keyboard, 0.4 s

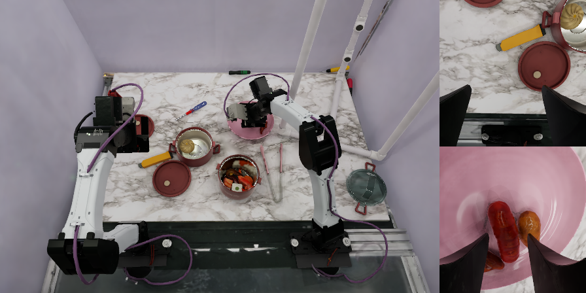R 153 938 658, -33 90 28, -12 -33 94, 49. L -265 747 424, -2 82 57, 100 0 3, 86. Camera 972, 1 87 49, 100 -1 0

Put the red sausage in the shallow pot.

R> x7
